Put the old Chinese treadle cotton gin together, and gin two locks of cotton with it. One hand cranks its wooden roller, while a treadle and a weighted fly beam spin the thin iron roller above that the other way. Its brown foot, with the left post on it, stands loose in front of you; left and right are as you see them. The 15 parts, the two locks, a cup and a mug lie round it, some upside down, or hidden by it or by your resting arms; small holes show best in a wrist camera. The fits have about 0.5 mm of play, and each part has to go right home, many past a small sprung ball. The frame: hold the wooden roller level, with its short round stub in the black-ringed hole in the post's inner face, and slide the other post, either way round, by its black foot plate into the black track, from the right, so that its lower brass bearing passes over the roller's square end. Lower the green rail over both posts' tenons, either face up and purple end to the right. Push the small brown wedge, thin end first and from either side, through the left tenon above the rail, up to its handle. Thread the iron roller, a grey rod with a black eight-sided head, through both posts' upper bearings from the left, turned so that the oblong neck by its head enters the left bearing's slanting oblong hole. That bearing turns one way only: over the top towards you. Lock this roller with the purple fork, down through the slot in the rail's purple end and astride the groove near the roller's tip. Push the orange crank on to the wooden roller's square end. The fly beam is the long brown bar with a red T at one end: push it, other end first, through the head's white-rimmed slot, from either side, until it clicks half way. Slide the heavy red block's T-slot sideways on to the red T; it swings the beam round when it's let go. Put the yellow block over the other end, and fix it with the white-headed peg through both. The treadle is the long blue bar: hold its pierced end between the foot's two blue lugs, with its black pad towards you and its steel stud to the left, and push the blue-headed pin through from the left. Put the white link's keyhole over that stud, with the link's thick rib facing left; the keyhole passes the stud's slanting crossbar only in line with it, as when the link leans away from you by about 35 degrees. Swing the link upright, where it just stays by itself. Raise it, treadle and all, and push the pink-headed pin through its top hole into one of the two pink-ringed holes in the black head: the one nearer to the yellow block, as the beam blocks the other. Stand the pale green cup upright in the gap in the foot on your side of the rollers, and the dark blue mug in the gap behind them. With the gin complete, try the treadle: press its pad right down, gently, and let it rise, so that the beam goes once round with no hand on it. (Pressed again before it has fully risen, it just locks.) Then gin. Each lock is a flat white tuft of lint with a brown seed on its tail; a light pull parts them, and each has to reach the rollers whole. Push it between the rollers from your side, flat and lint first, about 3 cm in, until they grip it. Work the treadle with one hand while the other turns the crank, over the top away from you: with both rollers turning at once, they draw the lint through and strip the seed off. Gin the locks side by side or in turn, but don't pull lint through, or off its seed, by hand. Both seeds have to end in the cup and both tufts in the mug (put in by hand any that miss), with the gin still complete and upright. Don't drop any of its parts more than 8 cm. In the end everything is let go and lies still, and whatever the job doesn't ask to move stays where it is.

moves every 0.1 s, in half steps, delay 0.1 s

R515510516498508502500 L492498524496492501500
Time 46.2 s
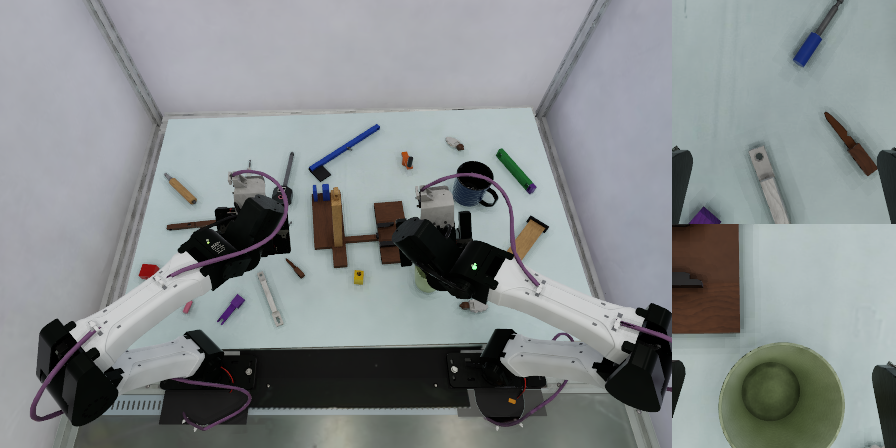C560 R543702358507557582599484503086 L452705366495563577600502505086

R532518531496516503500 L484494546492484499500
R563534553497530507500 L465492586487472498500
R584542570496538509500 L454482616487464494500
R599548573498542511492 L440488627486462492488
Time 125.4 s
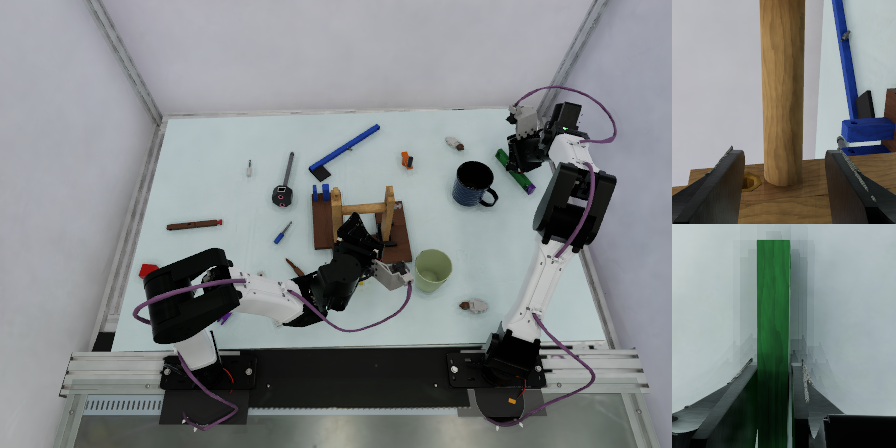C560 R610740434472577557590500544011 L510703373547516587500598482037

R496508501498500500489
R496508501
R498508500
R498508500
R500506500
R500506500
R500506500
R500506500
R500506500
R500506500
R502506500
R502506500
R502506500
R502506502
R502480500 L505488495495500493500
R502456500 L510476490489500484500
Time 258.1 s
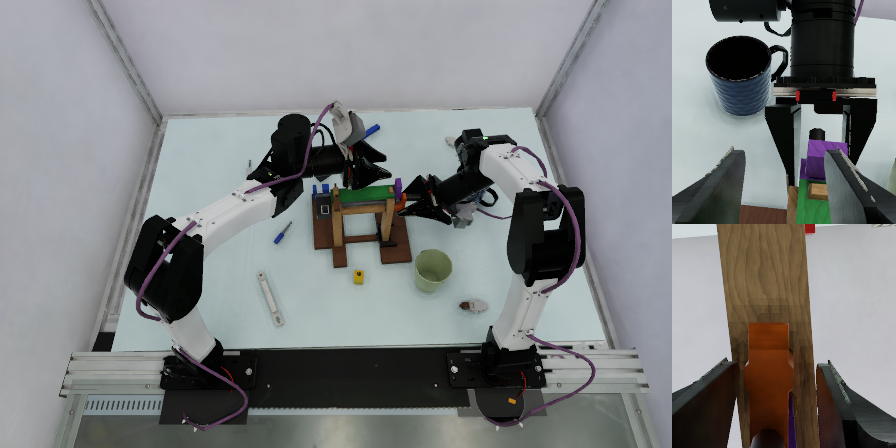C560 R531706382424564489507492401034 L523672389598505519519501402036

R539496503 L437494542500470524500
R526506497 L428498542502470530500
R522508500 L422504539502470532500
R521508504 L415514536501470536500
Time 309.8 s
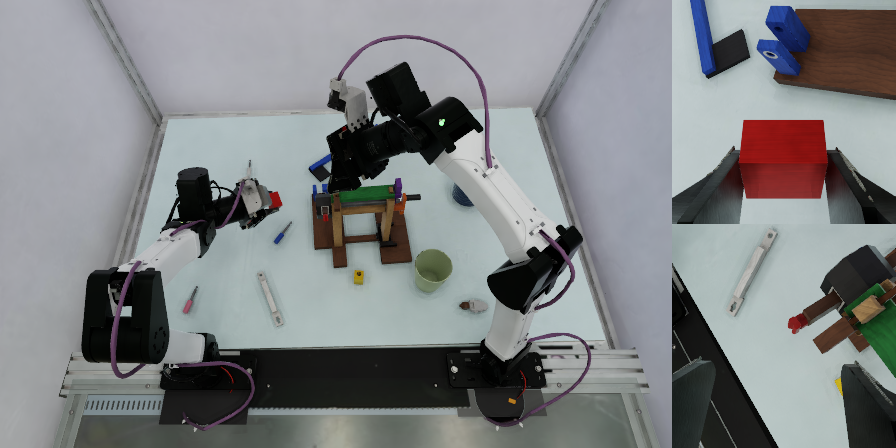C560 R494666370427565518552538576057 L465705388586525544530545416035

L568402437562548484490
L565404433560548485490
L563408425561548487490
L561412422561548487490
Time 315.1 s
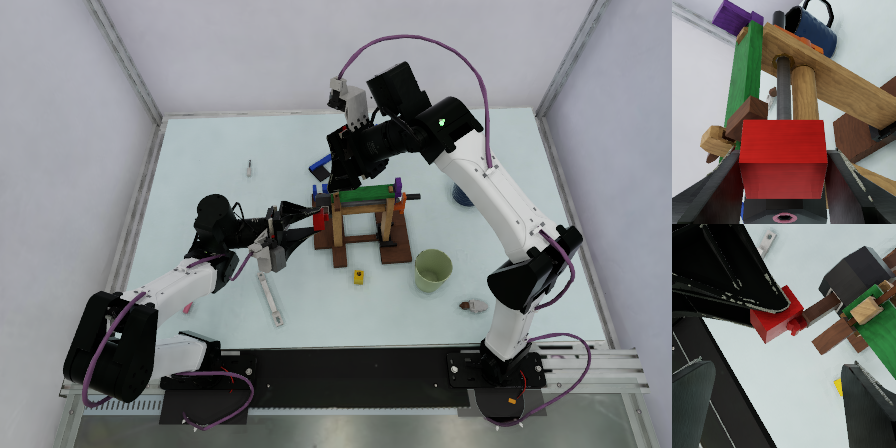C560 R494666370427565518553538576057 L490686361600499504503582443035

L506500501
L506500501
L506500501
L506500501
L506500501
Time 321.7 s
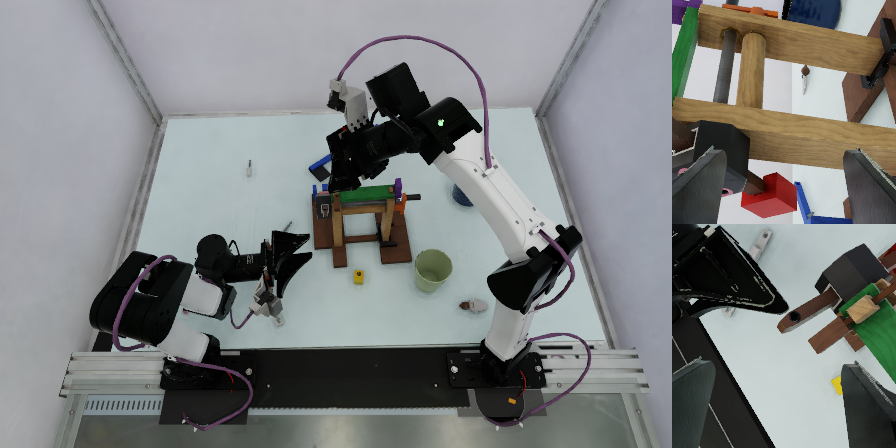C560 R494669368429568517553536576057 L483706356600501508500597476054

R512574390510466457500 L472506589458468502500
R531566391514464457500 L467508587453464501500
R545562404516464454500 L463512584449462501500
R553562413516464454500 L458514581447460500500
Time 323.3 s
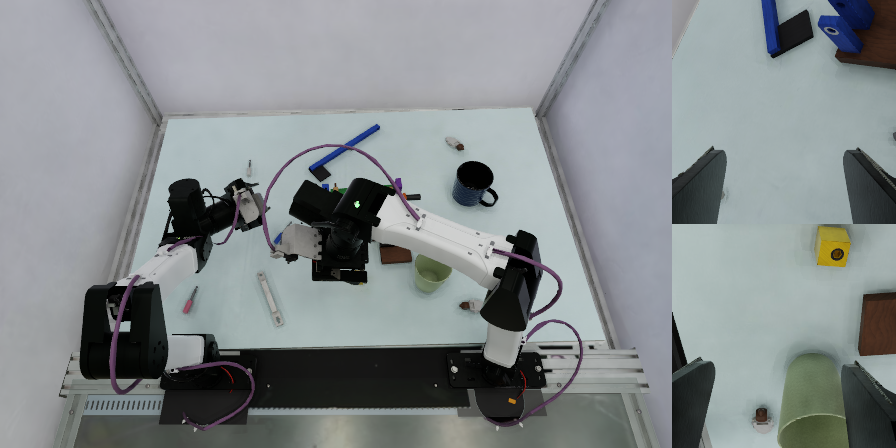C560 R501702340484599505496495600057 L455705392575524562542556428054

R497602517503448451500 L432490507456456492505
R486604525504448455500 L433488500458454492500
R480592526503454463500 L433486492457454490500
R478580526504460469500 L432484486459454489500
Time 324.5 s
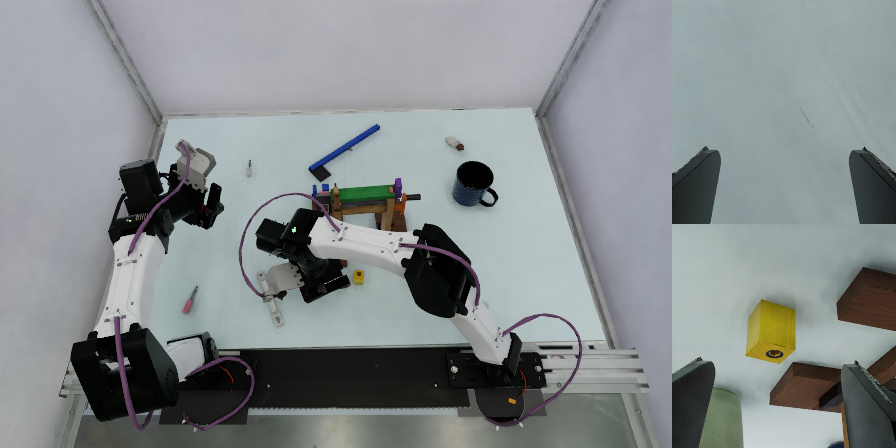C560 R495729348512599507461498592057 L425698385534554577587513453059

R512502488498494490500 L455476431466452492500
R512502490498496490500 L458478428468454492500
R513502494498498490500 L466484439475462495500
R511500496499500494500 L474486450479470496500
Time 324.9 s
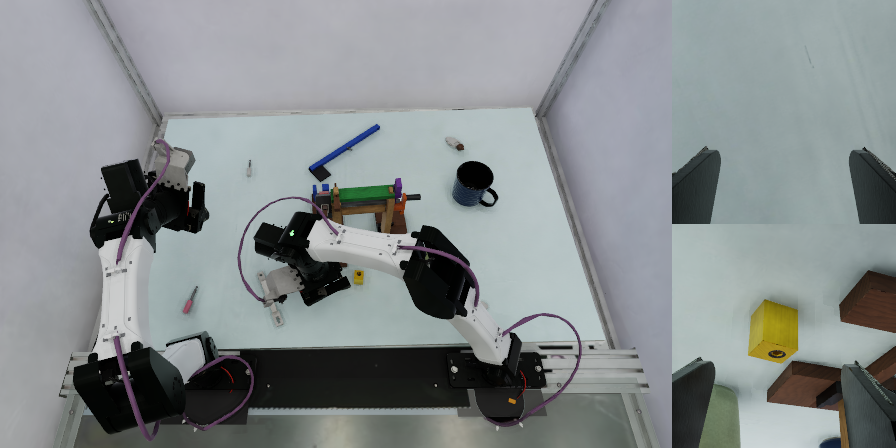C560 R496729347514599508458499591057 L418694376520564574596503471059

R508498499 L484490468486482499500
R502496500 L489490484492488499500
L491490494496492501500
L494488499
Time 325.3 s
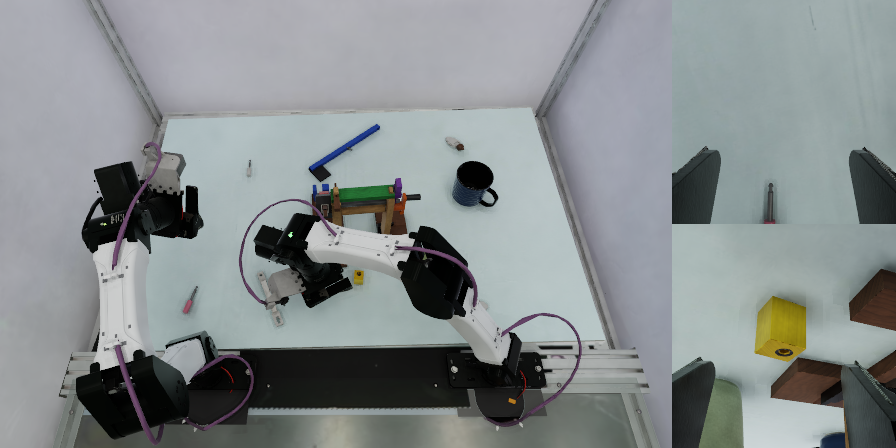C560 R497729347517598507458501591057 L416695371515569571598499480059

L492486501
L492486503
L495486505
L497492505
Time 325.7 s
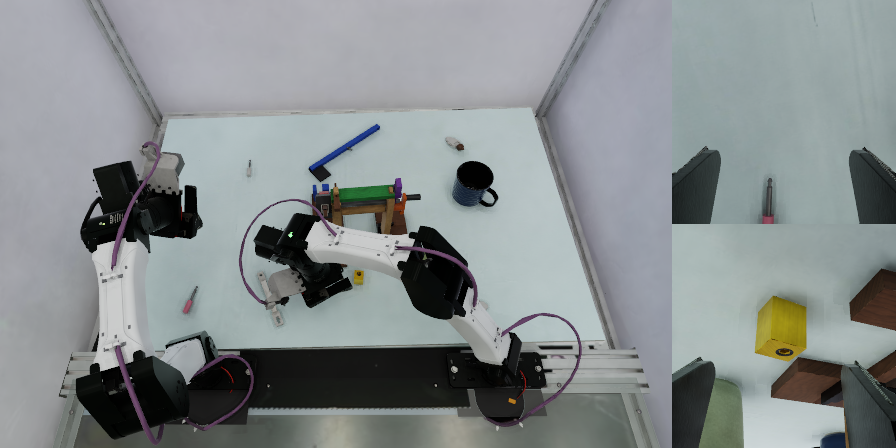C560 R497729347517598507458501591057 L415693371514569571598500482059

hold
hold
hold
hold
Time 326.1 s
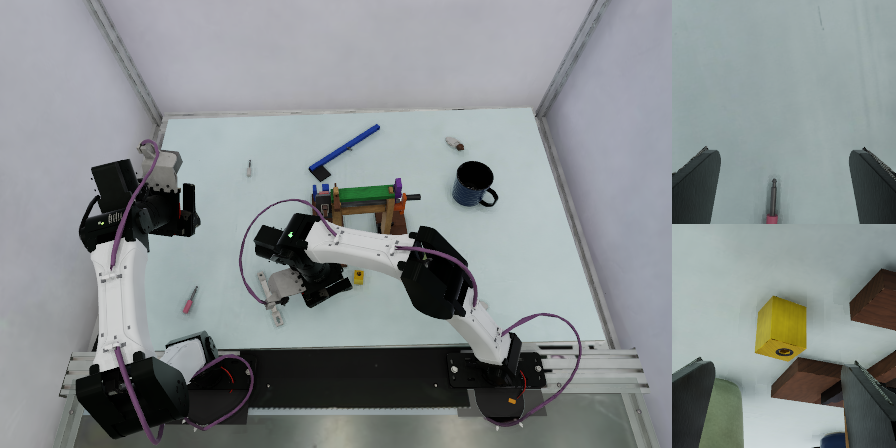C560 R497729347517598507458501591057 L414693371512569571598500483059

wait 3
R482492501500504502500
R465488500501506504500
R445484500501514504500
R438496495500520502500
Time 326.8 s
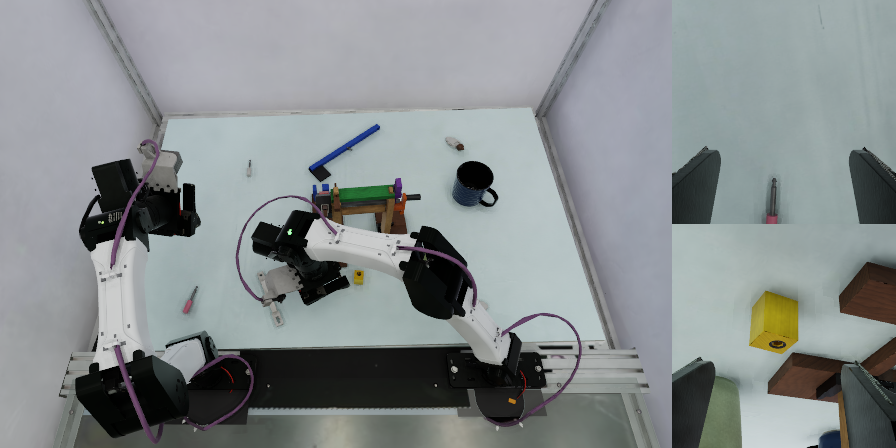C560 R494726348513599509459497591057 L414693371512569571598500483059

R457516488497530492500
R481528483495538485500
R524530489494544477500
R558532495493548473500
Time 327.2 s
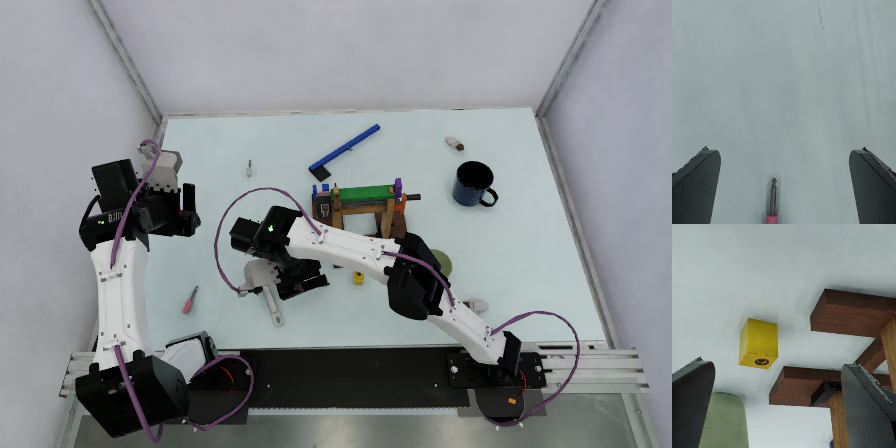C560 R484725348512599509472495596057 L414693371512569571598500483059

R596538503492550469492
R617544517492552467492
R619548527495550471494
R596534533501544482500
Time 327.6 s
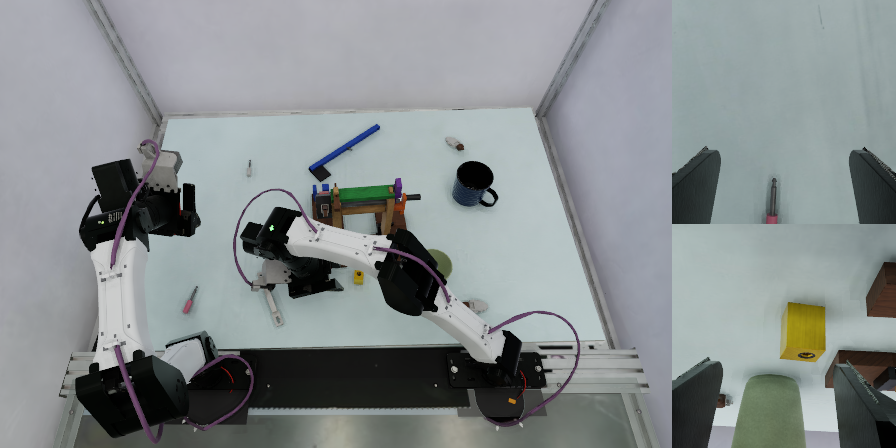C560 R499733347533595499493504600050 L414693371512569571598500483059

R554526529507532495500
R524530520508520501500
R506534513507512503500
R502538510505506503500
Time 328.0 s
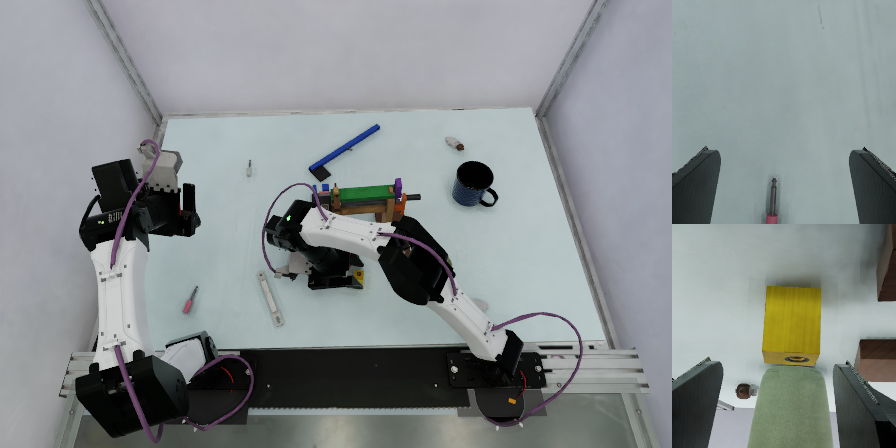C560 R506737350536593496505502600050 L414693371512569571598500483059

R502528510504506501500
R504520509
R504512509
R507510507
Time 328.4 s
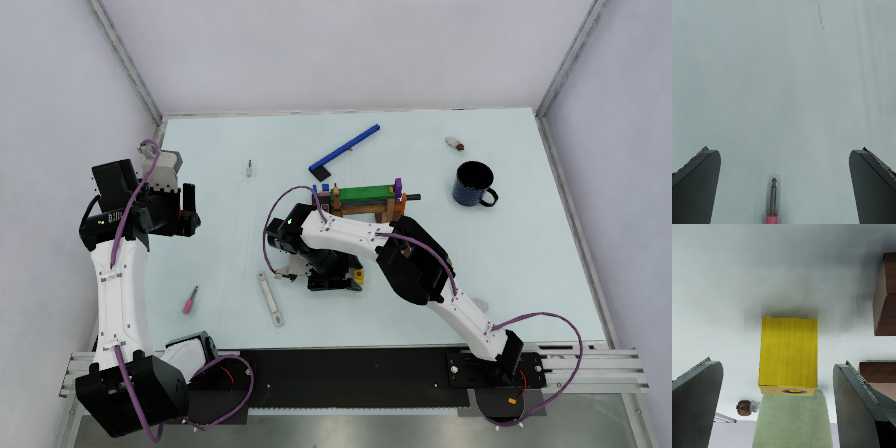C560 R505739350534594497506501600050 L414693371512569571598500483059

R507510507
R509510506
R509510506
R509508504
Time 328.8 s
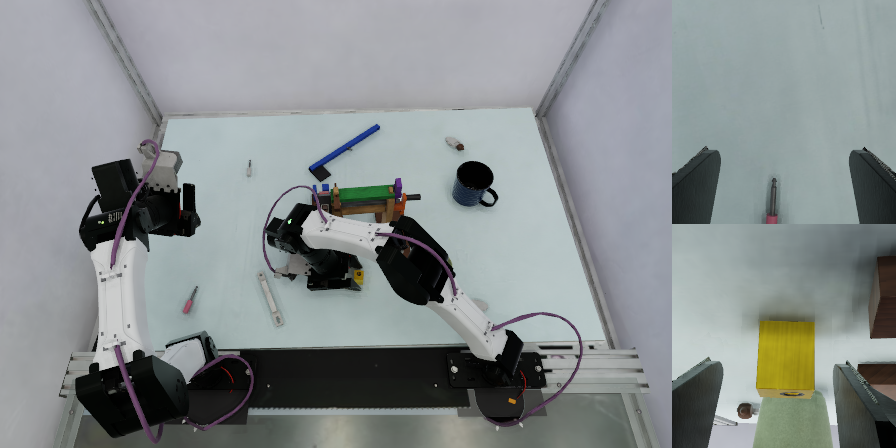C560 R506740350534594497507500600050 L414693371512569571598500483059

R507506503
R502506502
R502506500
R502504498
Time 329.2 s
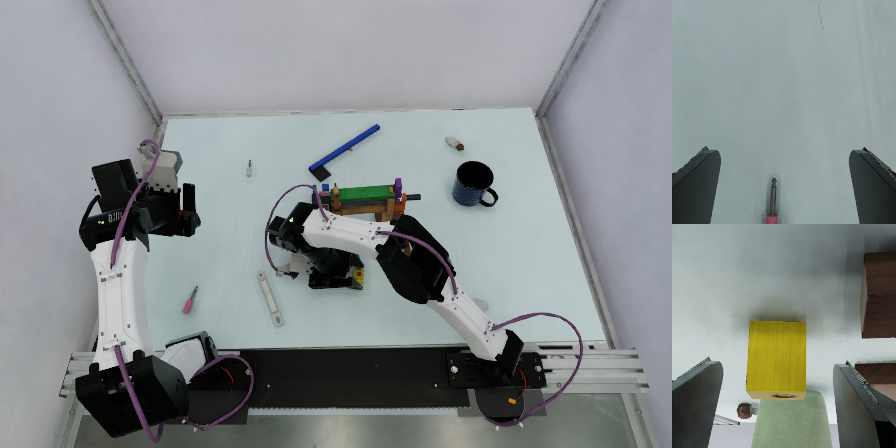C560 R506740351535594497508500600050 L414693371512569571598500483059

R502504498
R502504498
R500504498
R500504498
R500504498
R500504498
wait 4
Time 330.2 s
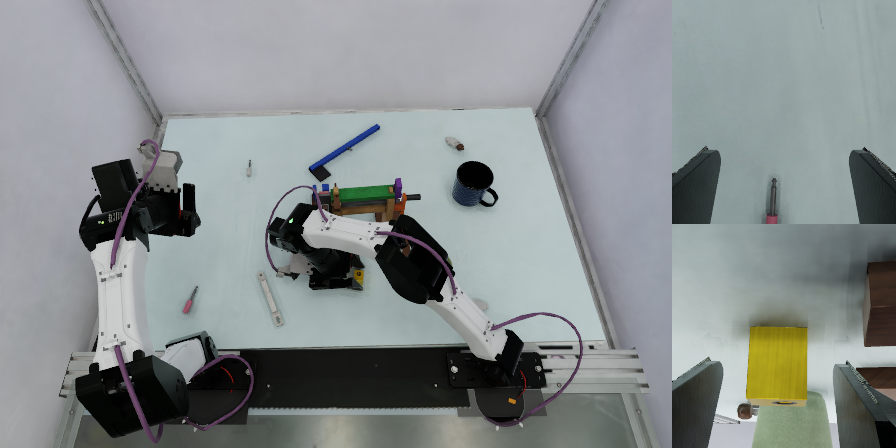C560 R506741351535594497508500600050 L414693371512569571598500483059

hold
R498504500
R496510501500502502500
R496510501500502502460
R496508501500502502460
R498506500500502502460
R500504500500500500477
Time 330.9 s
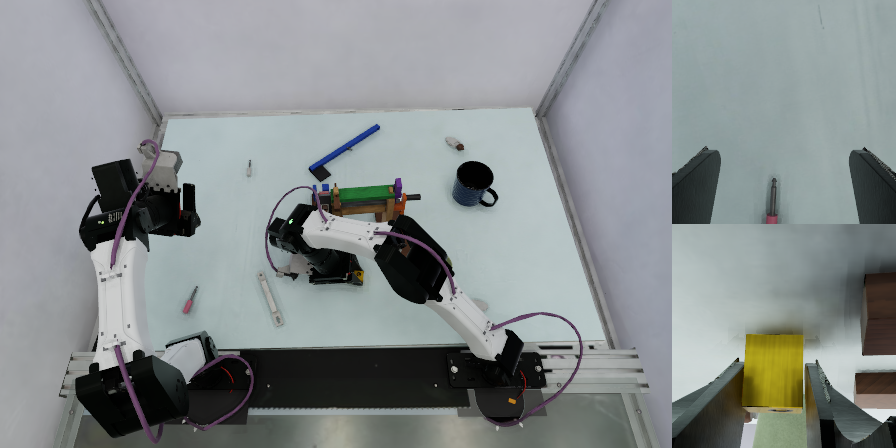C560 R506741351535594497508500600024 L414693371512569571598500483059

R500504500500500500477
R500504500500500500477
R500504500
R500504500
R500504500
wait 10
R498478498498500502490
R496452499
R467448488499498516490
R439444477498496533490
R439448477498496533490
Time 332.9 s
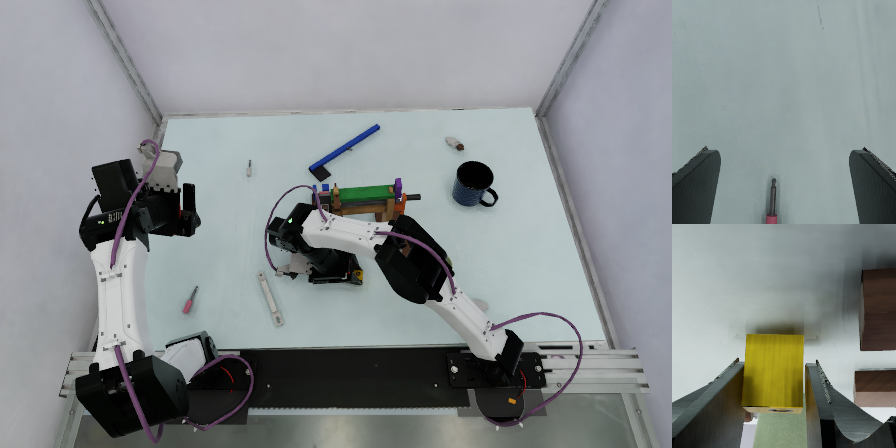C560 R505741351533594496509501600024 L415693371513569571598500483059

R420448472500494543490
R402446467500492553490
R383444461500490563490
R374444456499488569490
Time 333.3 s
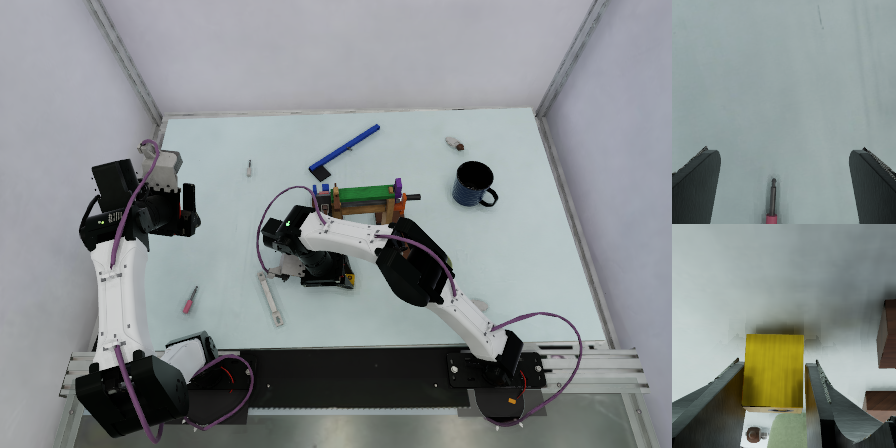C560 R497741347520598496507503600024 L415693371513569571598500483059

R377442452497486570490
R379438451496486568490
R402440465496488556490
R399434462496488558490
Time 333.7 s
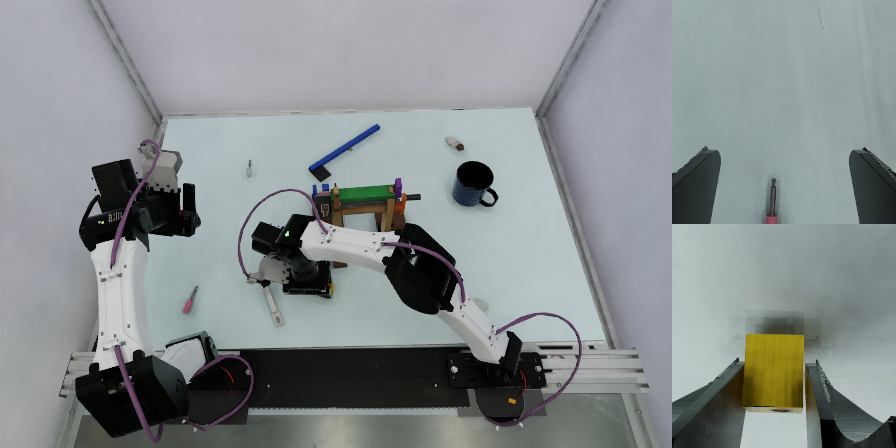C560 R483740341497600495501505600024 L415693371513569571598500483059

R401428457496486558490
R416428463497486551490
R404418457496484558490
R399410450495482562490
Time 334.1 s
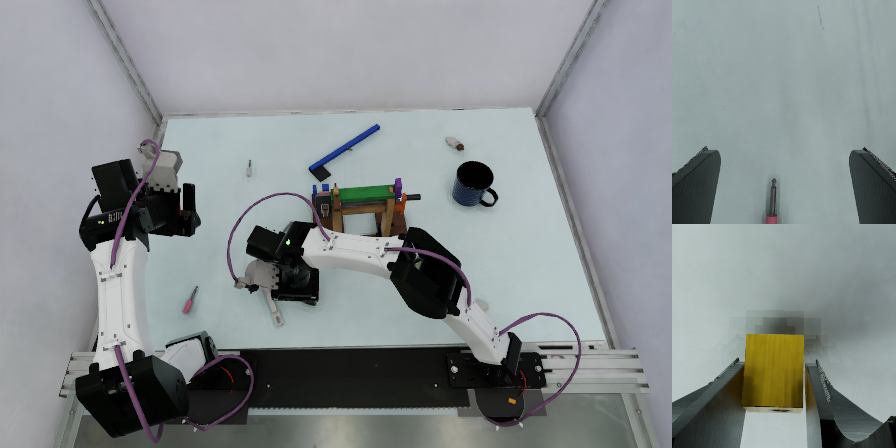C560 R475740337482598492496507600024 L415693371513569571598500483059

R417412458496484554490
R410400452495482560490
R405392448496480564490
R420400454496482556490
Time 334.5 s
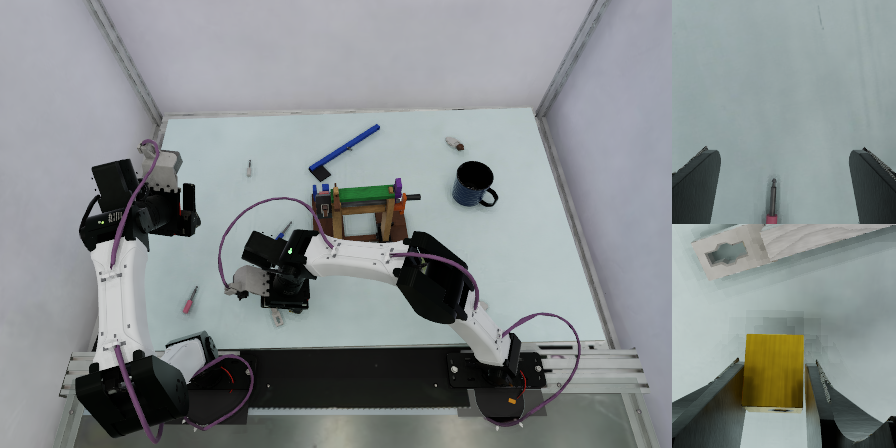C560 R468737332466593488489509599024 L415693371513569571598500483059

R417388448497478560490
R414378443496476564490
R416368432495472570490
R427374444497476562490
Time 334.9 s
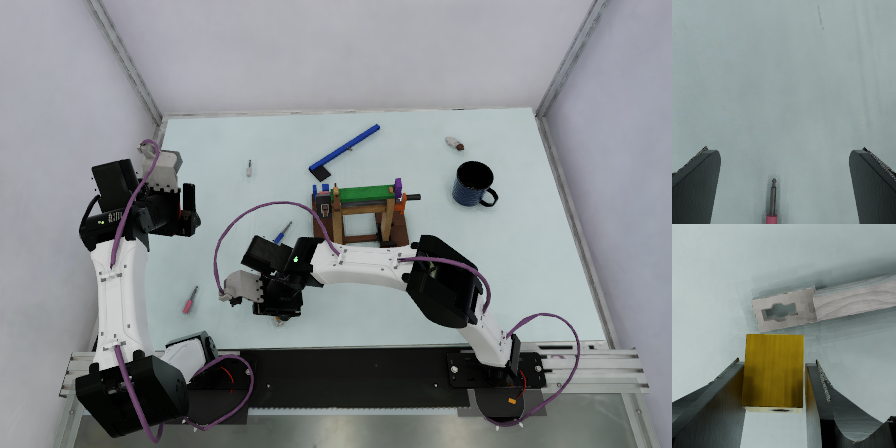C560 R461733325452586482481509598024 L415693371513569571598500483059

R426364442496474564490
R432358439496474568490
R446374449496476558490
R451364442497474562490
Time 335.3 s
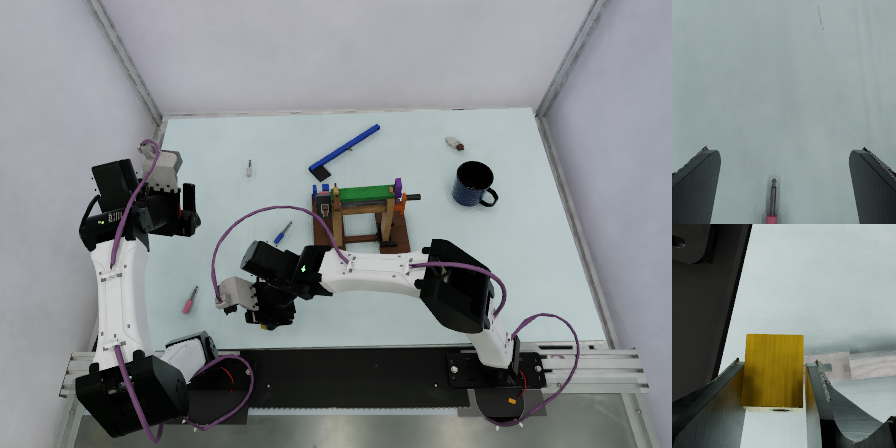C560 R456727319439576476472508596024 L415693371513569571598500483059

R451372456500480553490
R459364445499476559490
R466350437498472564490
R472360446498474557490
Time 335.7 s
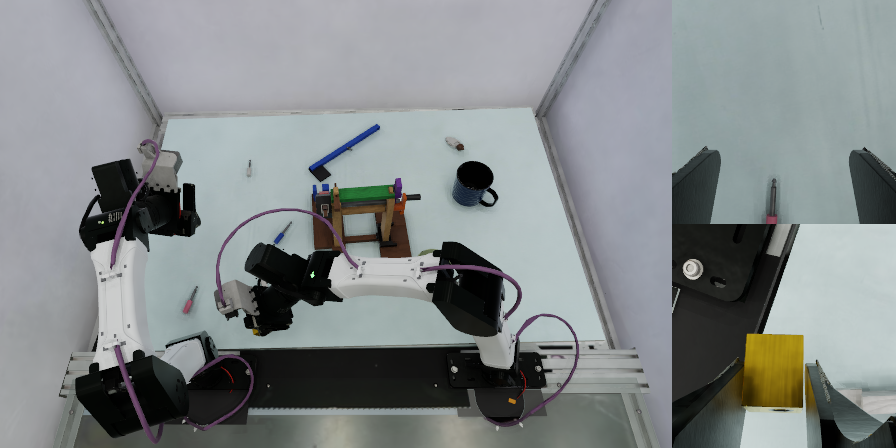C560 R453721314431566470465505593024 L415693371513569571598500483059

R477346443500474563490
R478362457502478555490
R492358449501476559490
R516346454502476567490
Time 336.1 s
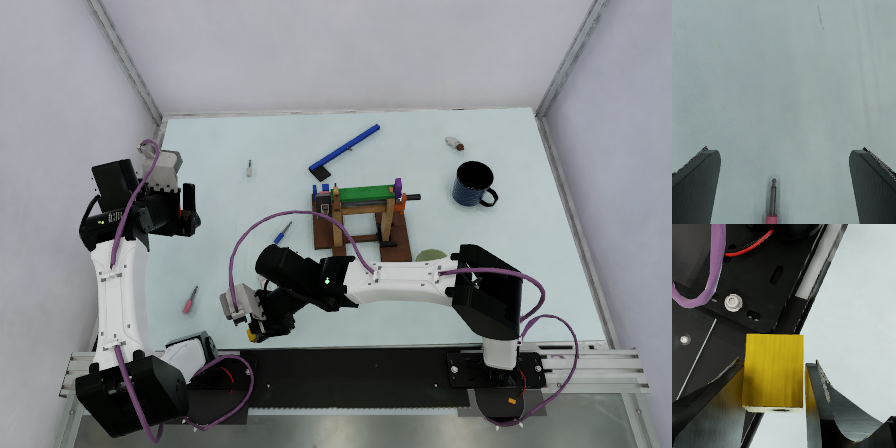C560 R452713310424554465458500591024 L415693371513569571598500483059

R517358460503478558490
R536344465504478566490
R512354475505482558490
R535382493505490550490
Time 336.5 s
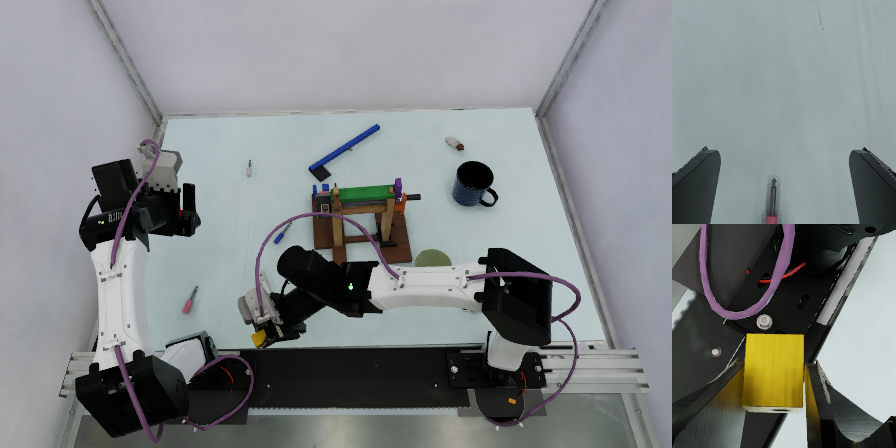C560 R459705304418541459452493588024 L415693371513569571598500483059

R548398518504500544490
R567412532505506540490
R549412525505504538490
R542416527506506533490
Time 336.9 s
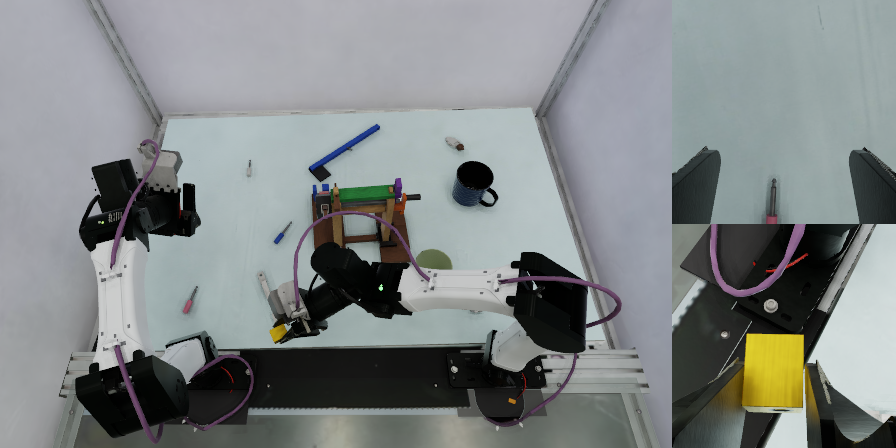C560 R469703309414534463457490590024 L415693371513569571598500483059

R540432531507508529490
R557458542506514521490
R543454537506512519490
R538456538505514517490
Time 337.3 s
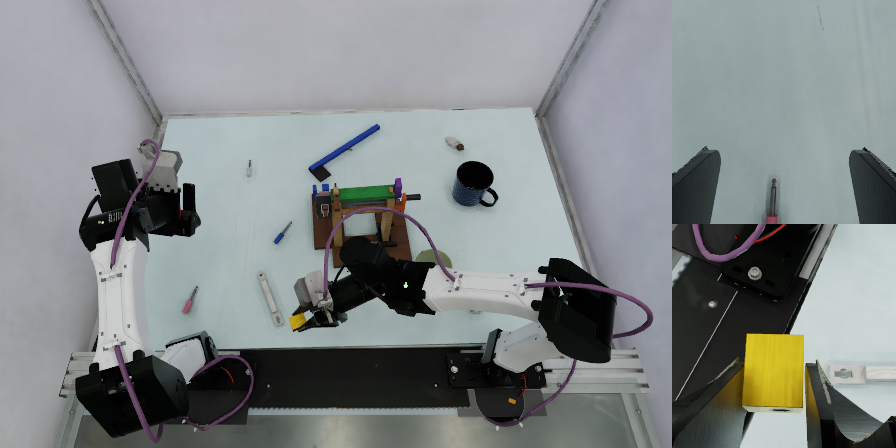C560 R477705315410533470465489593024 L415693371513569571598500483059

R536462540505516515490
R548480550504520511490
R536474542506518511490
R530476543506518511490
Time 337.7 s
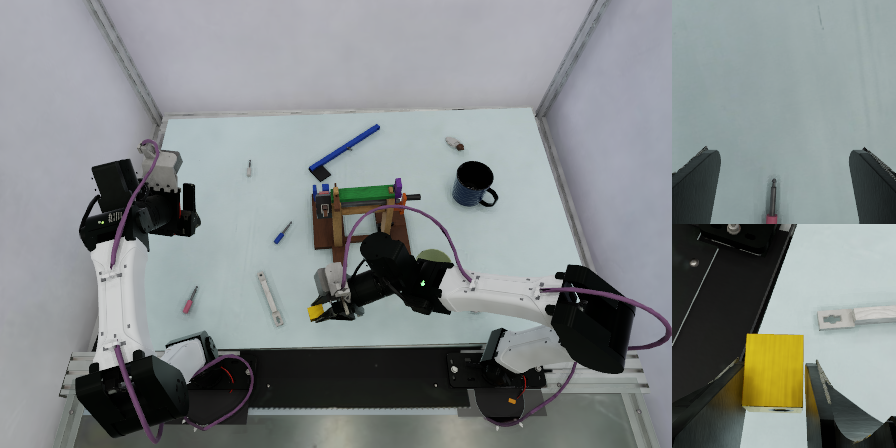C560 R485709321409535479474492596024 L415693371513569571598500483059

R529484546506518509490
R541500555503522506490
R529488547505518507490
R517490548503512508490
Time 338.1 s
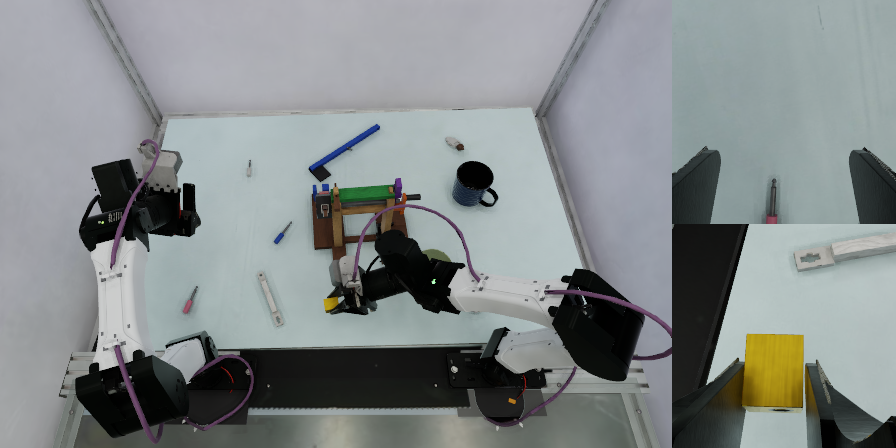C560 R492716327409540488485496599024 L415693371513569571598500483059

R505494550504508509490
R507512560499508506490
R502510542501502508490
R484512534502492512490
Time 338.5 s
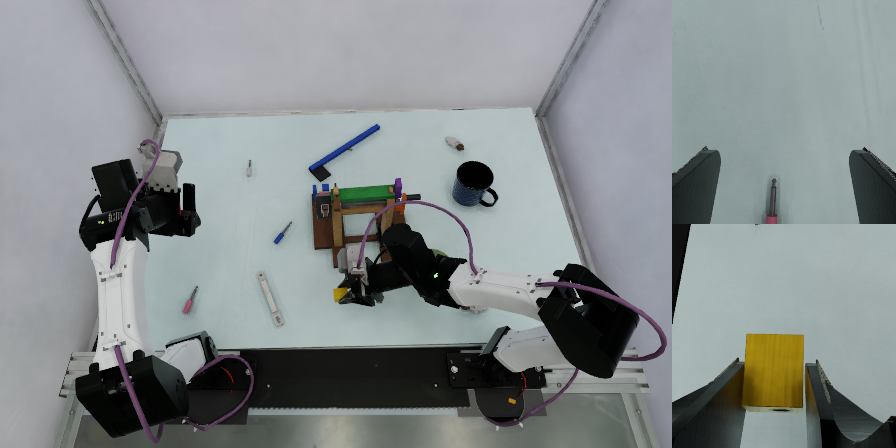C560 R496724335410544494494502600024 L415693371513569571598500483059

R463508529503482518490
R458498528508482521490
R454496529510480523490
R447476530516480530490
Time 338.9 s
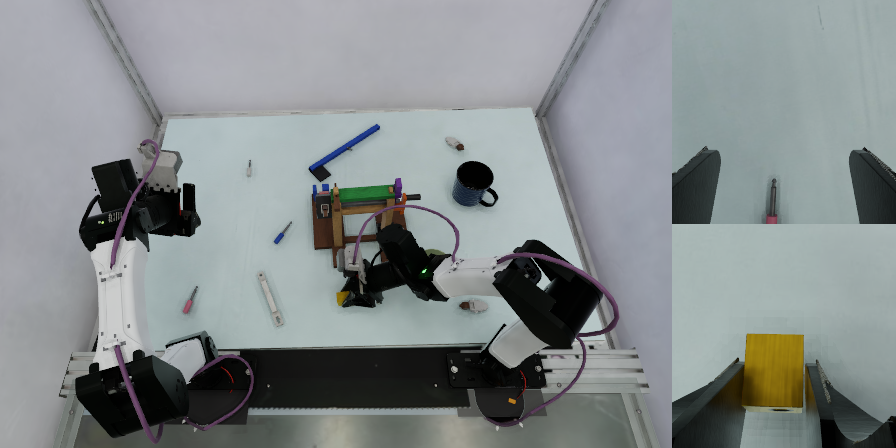C560 R496735336413547488492510599024 L415693371513569571598500483059

R449458530520482531490
R453464529520484529490
R456458526522486529490
R458462526519486527490
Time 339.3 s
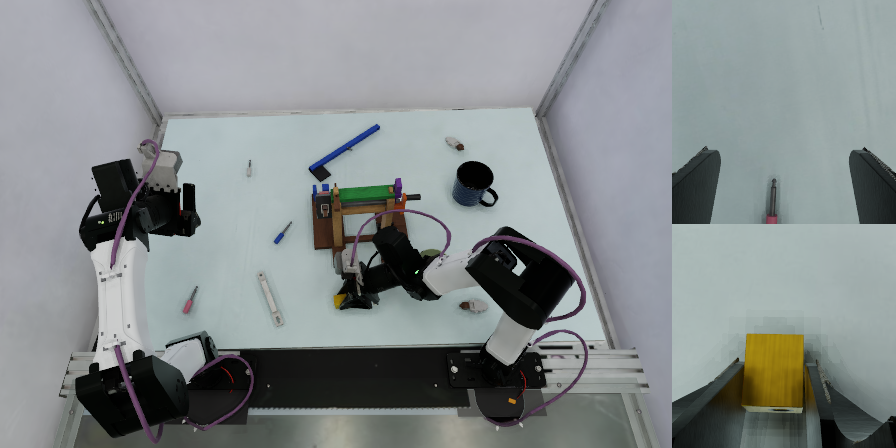C560 R494740336412544485488510599024 L415693371513569571598500483059

R464468525519488523490
R469476522516492519490
R473482521515494516490
R477482519512496512490
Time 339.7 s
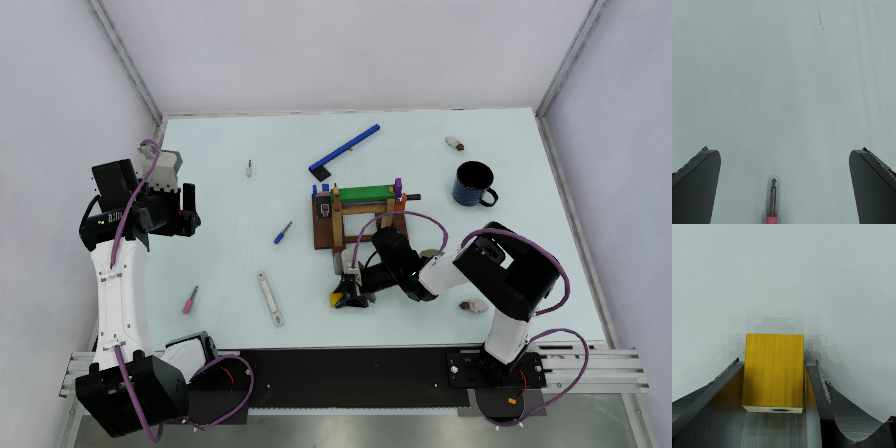C560 R491740337409539483484506599024 L415693371513569571598500483059

R483488515510496508490
R486494515507498507490
R486500513507498507490
R488504512507498505490
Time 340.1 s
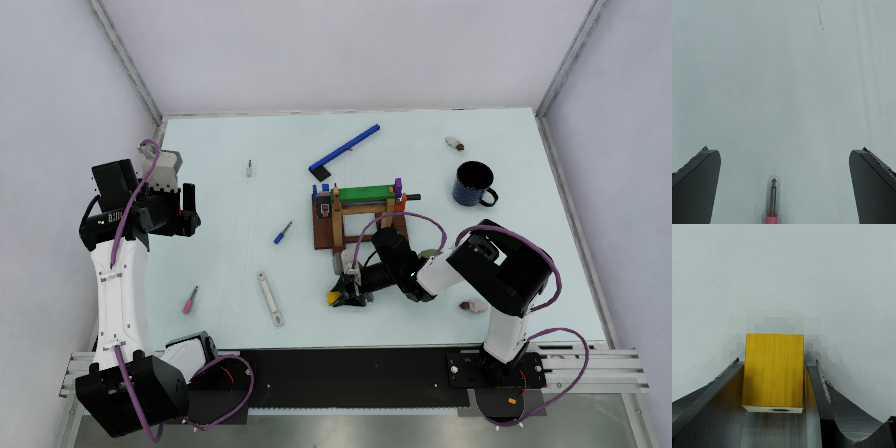C560 R490740338408536483483503598024 L415693371513569571598500483059

R492504510
R495504507
R497502507
R497502507
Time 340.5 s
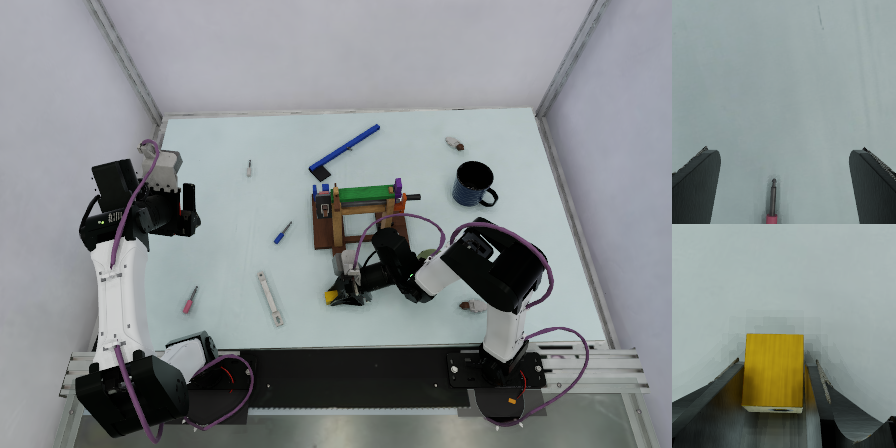C560 R489740339407534482482501598024 L415693371513569571598500483059

R499504506
R499504506
R499504506
R499502506
R499502504
